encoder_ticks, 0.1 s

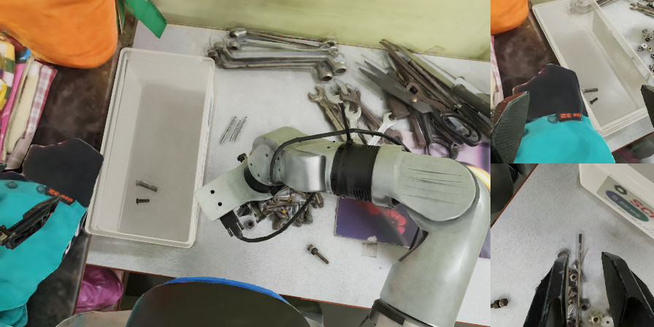R joints -104 -36 101 -10 51 19 47, 194 28 107, -29 31 -91, 77 63 -4, 23. L joints 49 64 104 -34 -70 77 -55, 158 279 263, 74 -33 -59, -37 -93 5, 82. Camera 98 -2 722, 26 4 -96, 14 -99 0
865,1638,3197,1939,2629,2264,2583,23,2605,2774,3235,1658,1246,2928,1422,82

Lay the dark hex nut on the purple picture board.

973,1575,3288,1924,2511,2169,2501,24,2605,2774,3235,1658,1246,2928,1422,82
